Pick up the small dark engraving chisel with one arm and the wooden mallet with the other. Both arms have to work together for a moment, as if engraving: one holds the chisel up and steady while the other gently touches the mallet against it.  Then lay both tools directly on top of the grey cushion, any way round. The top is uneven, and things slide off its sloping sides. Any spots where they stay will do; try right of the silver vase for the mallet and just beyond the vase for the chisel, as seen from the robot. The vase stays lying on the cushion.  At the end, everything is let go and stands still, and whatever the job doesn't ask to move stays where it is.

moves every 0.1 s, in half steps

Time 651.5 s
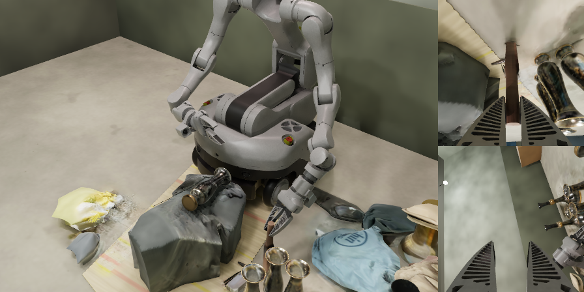C535 R501736608545479413535594495069e494726746 L547816560443576468549500413028e621722663

L514504506500488500500
L517504506500488500500
L514504509501488499500
L511504506500490500500
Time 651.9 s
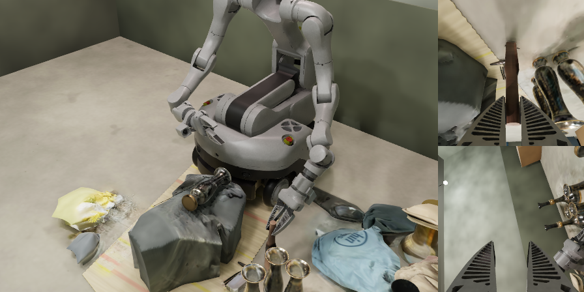C535 R501736608545479413535594495069e494726746 L549816561446576464555500417028e621724667

L511502506500490500500
L513502505500490500500
L511502506500490500500
L513504505501490499500
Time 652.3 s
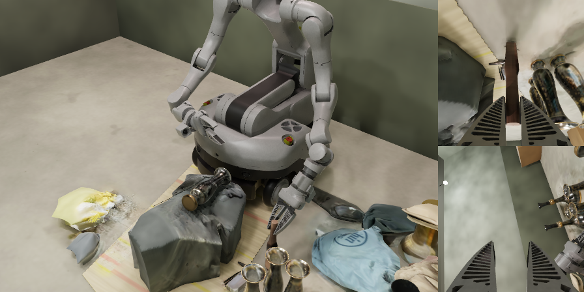C535 R501736608545479413535594495069e494726746 L551816562448576461560500420028e621726671

L511504506501492499500
L511502503
L511502503500494500500e488508519
L511502503499490499500e486510523
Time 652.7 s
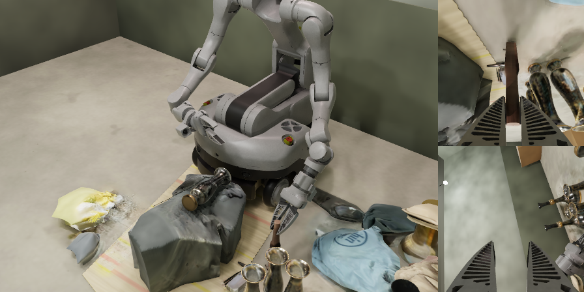C535 R501736608545479413535594495069e494726746 L553816562450576458564499423028e620727674

L500500508500492500500
L505500509501492501500
L508502509501490501500
L508502506500490500500
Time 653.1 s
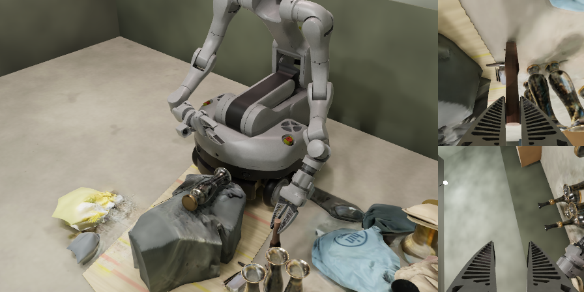C535 R501736608545479413535594495069e494726746 L554816563452576455568500427028e618728677

L504502504
L504500502
L506500500
L506502500
